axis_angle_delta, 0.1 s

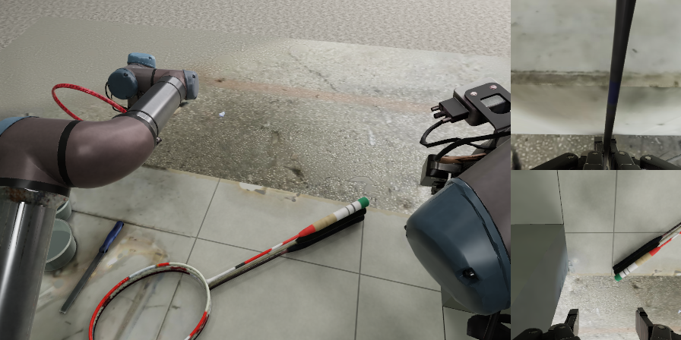R 376 -265 435, 49 -1 -87, 1 100 -1, 60. L 698 471 -47, -42 4 -90, 2 100 4, 8. Camera 13 -71 835, 63 15 -76, 24 -97 0

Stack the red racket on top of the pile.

right position: 0.0 0.0 0.0; rotation: -0.19 -0.69 0.69 0.1; gripper: 6.0
left position: 0.9 -0.9 1.8; rotation: 0.08 -0.84 -0.54 7.7; gripper: 0.0
